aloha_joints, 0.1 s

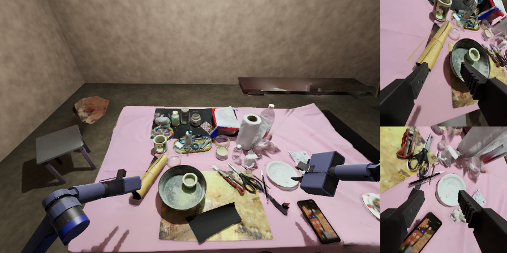R joints -74 28 89 -126 61 77 -25, 499 -435 185, 52 19 -83, 75 -57 34, 44. L joints 60 84 -50 -118 -5 89 -50, 462 216 177, 58 -29 -76, -3 -94 34, 42. Base. Camera 130 -1 766, 75 0 -66, 0 -100 0
[1.055, 1.465, -0.870, -2.057, -0.090, 1.549, -0.875, 0.51, -1.297, 0.496, 1.558, -2.197, 1.058, 1.336, -0.429, 0.54, 0.000, 0.000, 0.000]

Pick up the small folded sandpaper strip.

[1.037, 1.587, -0.839, -1.961, -0.011, 1.660, -1.023, 0.45, -1.176, 0.559, 1.418, -2.111, 1.039, 1.485, -0.519, 0.54, 0.000, 0.000, 0.000]
